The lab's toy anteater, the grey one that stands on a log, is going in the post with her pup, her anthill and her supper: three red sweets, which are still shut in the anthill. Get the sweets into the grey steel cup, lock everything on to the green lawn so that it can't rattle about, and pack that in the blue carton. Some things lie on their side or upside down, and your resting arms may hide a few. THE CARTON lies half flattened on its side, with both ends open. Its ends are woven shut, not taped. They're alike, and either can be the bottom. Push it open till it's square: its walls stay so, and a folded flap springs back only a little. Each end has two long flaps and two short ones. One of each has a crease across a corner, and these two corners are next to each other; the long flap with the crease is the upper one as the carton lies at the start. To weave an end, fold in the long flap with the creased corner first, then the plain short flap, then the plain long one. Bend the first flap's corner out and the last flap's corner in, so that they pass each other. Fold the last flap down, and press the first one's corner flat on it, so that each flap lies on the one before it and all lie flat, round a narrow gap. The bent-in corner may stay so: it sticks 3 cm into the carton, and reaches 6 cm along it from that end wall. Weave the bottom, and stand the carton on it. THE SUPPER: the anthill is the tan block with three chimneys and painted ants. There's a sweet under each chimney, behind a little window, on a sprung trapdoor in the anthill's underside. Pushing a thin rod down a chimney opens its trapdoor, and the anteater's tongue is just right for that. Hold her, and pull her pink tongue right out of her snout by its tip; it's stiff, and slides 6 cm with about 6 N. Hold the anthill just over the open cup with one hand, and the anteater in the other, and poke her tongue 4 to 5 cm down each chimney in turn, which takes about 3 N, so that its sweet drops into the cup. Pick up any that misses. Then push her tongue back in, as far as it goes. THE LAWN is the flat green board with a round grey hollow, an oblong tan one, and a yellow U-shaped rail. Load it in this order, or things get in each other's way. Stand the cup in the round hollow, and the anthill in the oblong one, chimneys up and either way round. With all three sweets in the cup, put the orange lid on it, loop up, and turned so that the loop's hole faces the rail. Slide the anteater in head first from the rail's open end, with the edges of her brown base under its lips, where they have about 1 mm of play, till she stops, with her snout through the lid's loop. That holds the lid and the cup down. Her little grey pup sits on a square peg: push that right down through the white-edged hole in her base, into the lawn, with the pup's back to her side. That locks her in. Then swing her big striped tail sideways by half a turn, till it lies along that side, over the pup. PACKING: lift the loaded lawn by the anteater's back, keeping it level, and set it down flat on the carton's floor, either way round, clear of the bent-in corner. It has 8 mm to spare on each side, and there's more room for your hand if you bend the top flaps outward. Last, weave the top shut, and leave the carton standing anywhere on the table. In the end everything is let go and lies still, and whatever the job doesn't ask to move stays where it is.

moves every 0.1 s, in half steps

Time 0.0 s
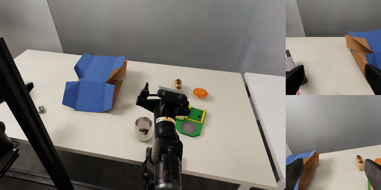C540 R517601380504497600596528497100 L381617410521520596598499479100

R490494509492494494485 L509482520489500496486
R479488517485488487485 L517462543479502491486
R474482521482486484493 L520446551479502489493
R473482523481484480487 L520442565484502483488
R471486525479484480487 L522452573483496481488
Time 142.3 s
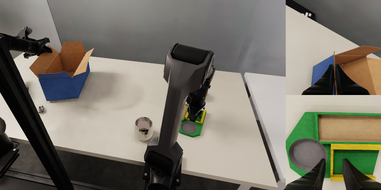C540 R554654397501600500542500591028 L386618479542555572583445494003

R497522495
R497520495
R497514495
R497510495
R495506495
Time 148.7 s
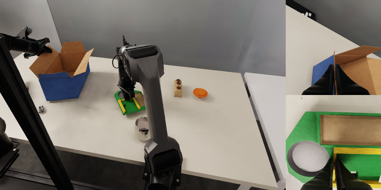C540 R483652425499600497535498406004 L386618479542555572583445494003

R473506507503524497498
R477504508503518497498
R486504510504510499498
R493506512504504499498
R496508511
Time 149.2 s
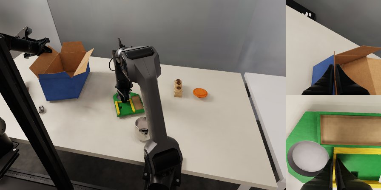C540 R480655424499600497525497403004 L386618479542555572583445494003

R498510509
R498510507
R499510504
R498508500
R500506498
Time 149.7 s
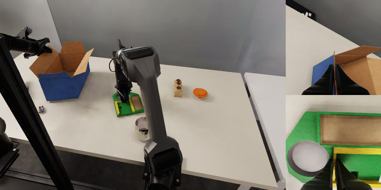C540 R479656426499600499525499403003 L386618479542555572583445494003

R501506496
R501506496
R501506496
R501506496
R501506496
R501506496
R501506498
R501504498
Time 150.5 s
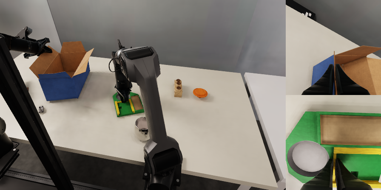C540 R479656426499600499525499403003 L386618479542555572583445494003

R501504498
R501504498
R501504498
R501504498500500498516
R500504498500500498516
R500502500500500500510
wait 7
R497466505504498501500
R492430508507494502500
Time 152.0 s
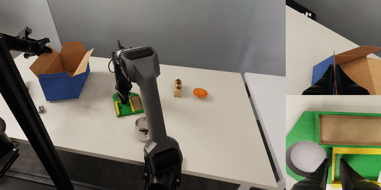C540 R479657426500600499525499403018 L386618479542555572583445494003

R482422521518486508500
R471416534530476513500
R460422540537472516505
R457430543539470517505
R454434542539470517500
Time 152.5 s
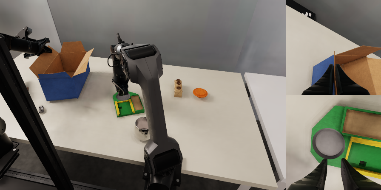C540 R475647431491599514539517409022 L386618479542555572583445494003

R456434541539468517500
R456432541539468517500
R454430542539468517500
R456428541539470517506
R459428543541470517506
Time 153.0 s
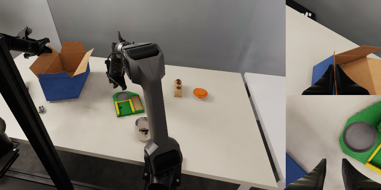C540 R466641439476592532553540425026 L386618479542555572583445494003

R461426542542470519505
R461426544542470519500
R463424544542472519500
R463422544543472516500
R463422542543472516500
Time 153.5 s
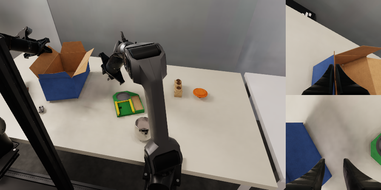C540 R458633447457579545560562449030 L386618479542555572583445494003

R463422542543470516500
R463424542541470517500
R463426544541472517500
R463424544542472519500
R461422544543470518500
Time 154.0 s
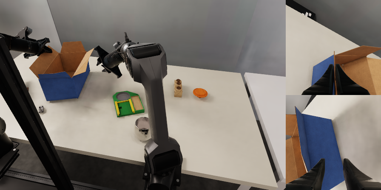C540 R451625454440561551559577476030 L386618479542555572583445494003

R463436536534476514500
R466450522525482510500
R468460514516488508500
R472462511514490507500
R469460507512490505500
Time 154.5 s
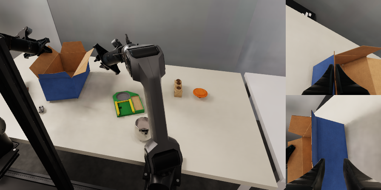C540 R448624460434553553556582488030 L386618479542555572583445494003

R468460505514490505500
R468460505514488505500
R472460505512490505500
R478460501510492506500
R479458497510492506500
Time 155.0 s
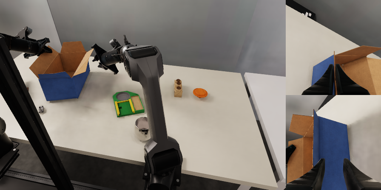C540 R445625461433552553556582491030 L386618479542556572583445494003

R481458496509492504500
R483458496509492504500
R483458496509492504500
R485458495509492504500
R485460495509492504500
R483460496507492504500
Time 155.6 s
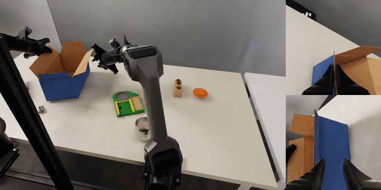C540 R445624461433551553556582491030 L386618479542556572583445494003

R483458496507494504500
R485458495507494504500
R485460495507492504500
R485460495509492504500
R485458495509492504500
R485458497509494504500
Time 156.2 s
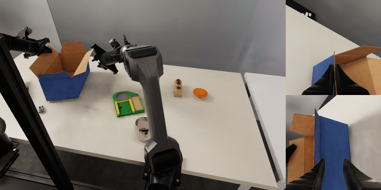C540 R445624461433551553556582491030 L386618479542556572583445494003

R500500500500500500500
hold
R498494500
R496478499
R494470501507498502500
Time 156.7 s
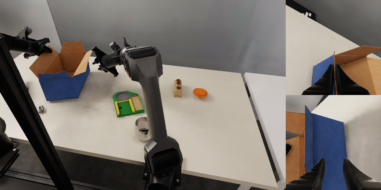C540 R445628461433553552556582489030 L386618479542556572583445494003

R494468501507498502500
R494468501507498502500
R496470501507498502500
R496474499505498503500
R496476499
R496474499505498503500
R496472501507496502500
R496470501507496502500
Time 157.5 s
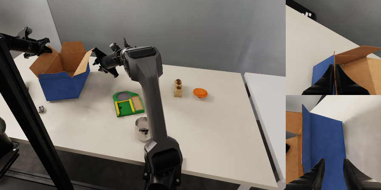C540 R445629460433554551557582488030 L386618479542556572583445494003

R496468501507496502500
R497468503507498502500
R497468503507498502500
R497468503507498502500
R497468503507498502500
R496468501507498502500
R496468501507498502500
R496468501507498502500
R494466501507496502500
R495466503507496502500
R495466503507498502500
R497464503507498502500
R495464503509498502500
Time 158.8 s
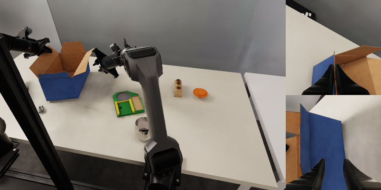C540 R445630460433555551557581487030 L386618479542556572583445494003

R495464503509496502500
R495464503509496502500
R495464503509496502500
R495464503509496502500
R495464503509496502500
R497466503509498502500
R497470503507498502500
R498476500
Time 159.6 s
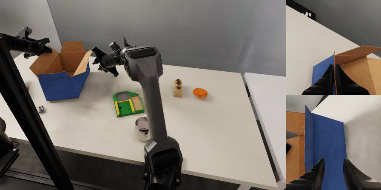C540 R445628461433554552557582489030 L386618479542556572583445494003

R498480500
R498480500
R498480500
R498482500
R498482500
R498482500
R498482500
R498482500
R498482499
R498482499
R498484499
R498486499
R498486499
R498480499502498501500
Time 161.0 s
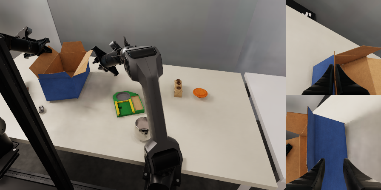C540 R445627461433553552557582490030 L386618479542556572583445494003

R498478499
R498480499
R497484497
R497488497
R497488497
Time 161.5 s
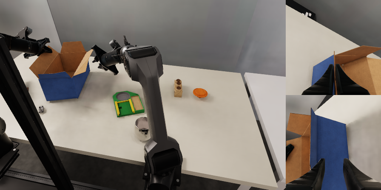C540 R445626461433553553557582490030 L386618479542556572583445494003

R497488497
R497488497
R497488497
R497488497
R497492497
R500494498
hold
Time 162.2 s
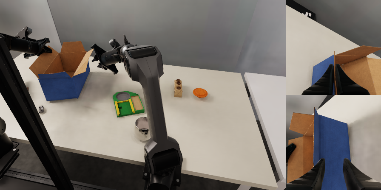C540 R445625461432552552556582491030 L386618479542556572583445494003

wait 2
R488480501502498501500
R478460501504494501500
R464456504504494501500
R450462506504492501500
R461482501502494501500
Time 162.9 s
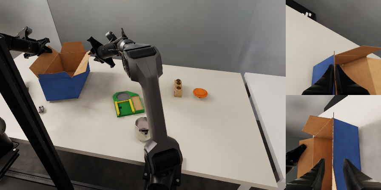C540 R441615463430549553555583496030 L386618479542556572583445494003

R464512503
R467536508
R467540510
R473536507
R477530508
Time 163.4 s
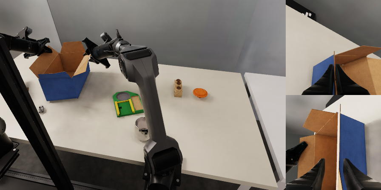C540 R435618463428549550555584497030 L386618479542556572583445494003

R480526509
R482524510
R482526510
R482526510
R484524510
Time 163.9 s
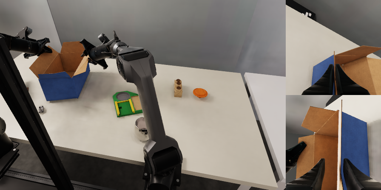C540 R432620464428549550555584497030 L386618479542556572583445494003

R489522507
R493520506
R495518505
R495518505
R495516505
R495516505
R497516505
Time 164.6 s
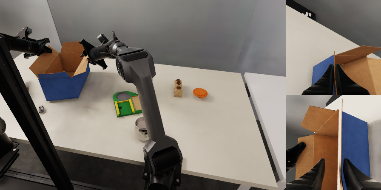C540 R431620465428549550555584497030 L386618479542556572583445494003

R497518505
R497518505
R497518503
R497518505
R495518503
R497518503
R495524505
R494530508
R492534508
R491528506
R493520506
R495516505
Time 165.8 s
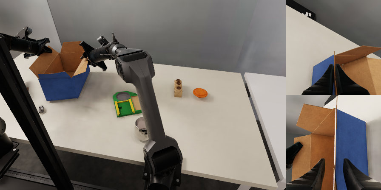C540 R431623465429549550555583497030 L386618479542556572583445494003

R495514505
R495514505
R495514505
R495516503
R495516503
R497516505
R497516503
R495516503
R497516503
R497516503
R497518503
R497516503500502498471
R497516503500502498471
R497518503500502498486
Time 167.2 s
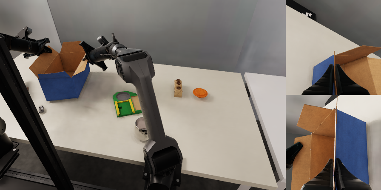C540 R431623465429549550555583497003 L386619479542556572583445494003

R495516503
R495516503
R495516503
R495516503
R497516503
R497516503
R495516503
R495514503
R497514503
R495514503
R495516503
R495514503
R497514503
R495514503
R495514503
R495514503
R487514499 L493502506500500492498
R481514496498498499498 L484502512499500486498
R474514494 L483502516499500478498
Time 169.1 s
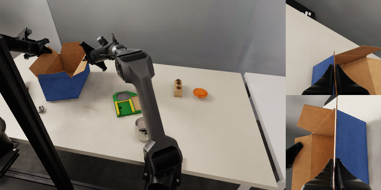C540 R430623466429549550555583496003 L385620480544555571582442494003

R471512490500496498499 L480500519500498475498
R475510490 L483496516502498481498
R479510489501494498499 L483492516502496483498
R481510488501494498499 L482492519500494484498
R483510488501494498499 L478494520500494482498
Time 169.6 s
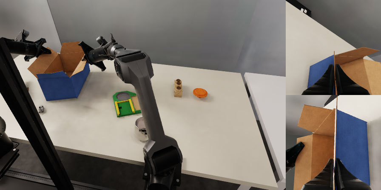C540 R429623466429549551555583496002 L384621481550550570575434494003

R483510490501494498499 L476494520500494482498
R483510490501494498499 L476494520499492480498
R486510491501494498499 L474494521501492479498
R487510491501494498499 L477494518500492484498
R487510491501494498499 L479494515502492489498
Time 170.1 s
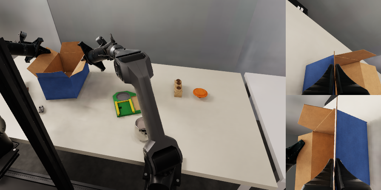C540 R429624466429549550555584496002 L382621483555545570568427494003

R488510493501496498499 L480492513501492494498
R487510491501494498499 L480492513501492496498
R487510491501496498499 L482492512501492496498
R488510493 L482492512501492496498
R487510491501496498499 L482492512501492496498
R487510491501494498499 L482492510501492496498
R487510489501494496499 L482492510501492496498
R487510491499494496499 L484494510499492496498
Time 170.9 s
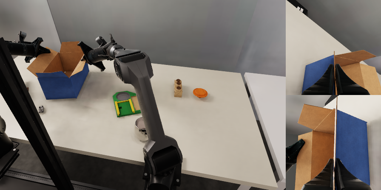C540 R428623466429549550555584496002 L382621484555545571567426494003

R490510492 L486494510499494496498
R490510492 L486494510499494496498
R489512490 L485494508499494496498
R487512489 L485494506500492498498
R487512489 L485496506500492498498
R489512490 L485496506500494498498
R489512490 L487494505499494496498
R489512490 L487496505499494496498
R489512490 L485496506500494498498
R487512489 L485496506500494498498
R487512489 L485496506500494498498
R489512490 L485496506500494498498
R488512484 L486496511500494498498
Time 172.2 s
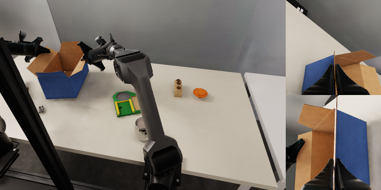C540 R428623466429549550555583496003 L381621484555544571567426495003

R487512480 L490496517500494498498
R488512476 L492496518500494498498
R490510474 L498496519
R491510478 L497494515
R491510481 L496496511
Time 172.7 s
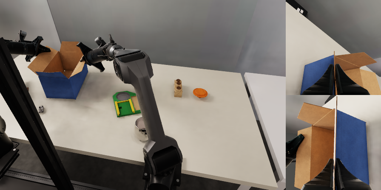C540 R428624464429549550555583496003 L381621486555544571566425495003

R490510484 L496496507
R490510484 L493496506
R490510484 L493496506
R490510484 L493496506
R490510486 L493496506
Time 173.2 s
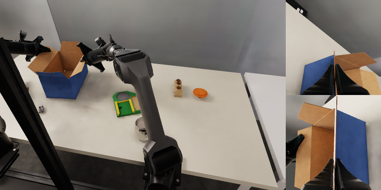C540 R428624464429549550555583496003 L381621487555544571566425495003

R490510486 L493496506
R490510486 L493496506
R490510486 L493496506
R490508486 L495498505
R490510486 L495498503
R493508489 L497498503
R494508491
